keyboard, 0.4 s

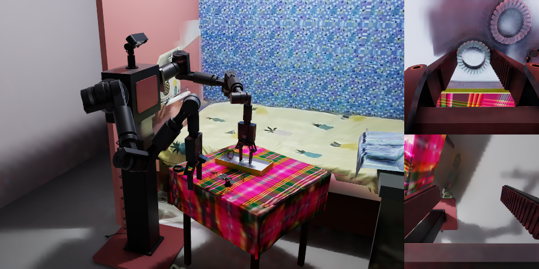R -29 710 1335, 2 100 0, -35 0 -94, 86. L 242 825 1839, 0 100 0, -83 0 56, 51. Camera 847, 0 34 94, 100 0 0

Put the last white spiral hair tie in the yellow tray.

L> a1 f3 x5
